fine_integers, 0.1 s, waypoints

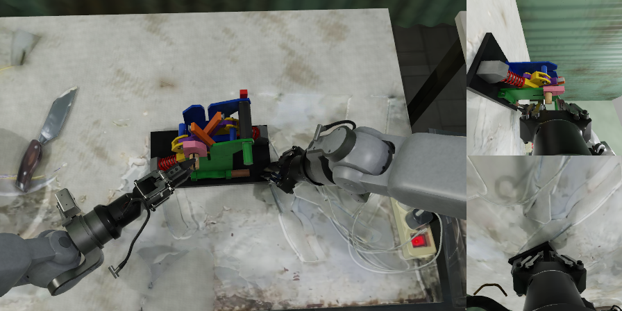R 444 -90 22, 25 45 -86, -87 49 0, 13. L 428 54 140, 55 -83 -1, 0 -2 100, 30. Camera 119 -7 996, 35 -2 -94, -5 -100 0
44439,-9007,2231,-13450,22921,3704,1310,42766,5430,14000,15374,4583,4649,3012

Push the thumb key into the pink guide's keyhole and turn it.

44241,-9328,3336,-13503,22986,3654,1228,41914,6580,13868,15359,4613,4569,3359
